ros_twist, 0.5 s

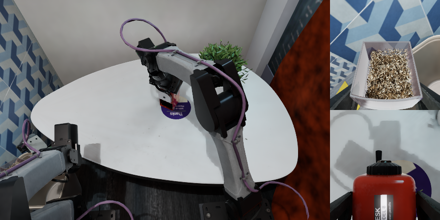R 455 -66 108, 40 -26 -88, -54 -84 0, 64. L 148 400 100, 3 92 -38, 77 -27 -58, 57. Camera -107 -19 718, 59 -3 -81, -6 -100 -1

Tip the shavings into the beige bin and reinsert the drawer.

right_twist: {linear: {x: 0.000, y: 0.000, z: 0.000}, angular: {x: 0.00, y: 0.00, z: 0.00}}
right_gripper: {position: 0.058}
left_twist: {linear: {x: 0.000, y: 0.001, z: 0.001}, angular: {x: 0.00, y: 0.00, z: -0.01}}
left_gripper: {position: 0.045}
